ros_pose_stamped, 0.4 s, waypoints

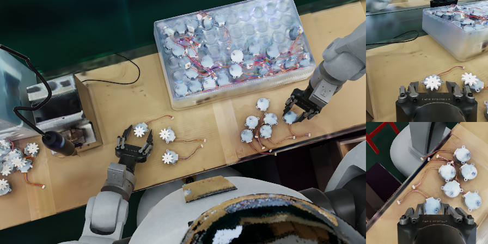R 219 -337 18, -21 23 -95, 76 65 -1, 37. L 301 114 13, 73 -38 -57, -46 -89 0, 61. Camera 97 34 1014, 19 -5 -98, -25 -97 0
right_pose: {position: {x: 0.2193, y: -0.3371, z: 0.0177}, orientation: {x: -0.415, y: -0.896, z: -0.063, w: 0.145}}
right_gripper: {position: 0.0366}
left_pose: {position: {x: 0.3013, y: 0.1136, z: 0.0128}, orientation: {x: 0.861, y: -0.208, z: 0.450, w: 0.111}}
left_gripper: {position: 0.0614}

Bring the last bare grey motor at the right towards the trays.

right_pose: {position: {x: 0.2233, y: -0.3367, z: 0.0552}, orientation: {x: -0.416, y: -0.896, z: -0.065, w: 0.141}}
right_gripper: {position: 0.0228}
left_pose: {position: {x: 0.2653, y: 0.1322, z: 0.0689}, orientation: {x: 0.861, y: -0.208, z: 0.451, w: 0.111}}
left_gripper: {position: 0.0621}
